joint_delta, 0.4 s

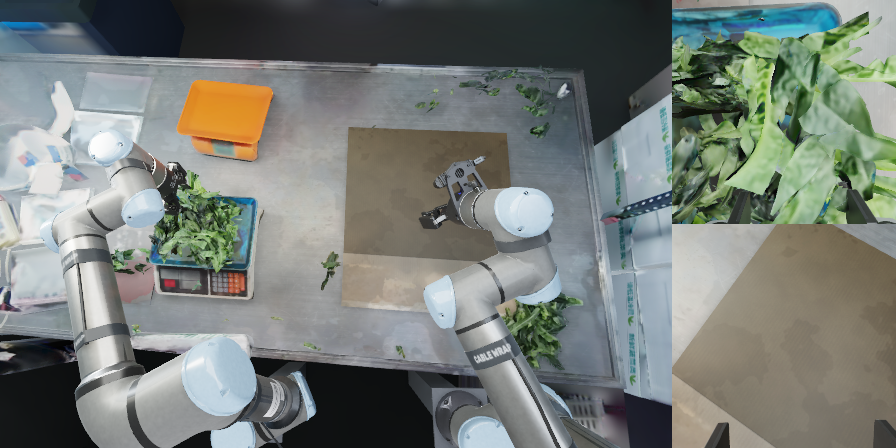R joints -67 -85 -101 -62 93 -7, 549 -199 336, 32 19 -93, 50 -86 0, 87. L joints -61 -108 -81 -81 90 -57, 607 489 242, 0 0 -100, 100 -8 0, 62. Camera 298 6 1137, 25 6 -97, 1 -100 -5

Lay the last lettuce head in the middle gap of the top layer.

R500500500500500500501 L500505543452500500526
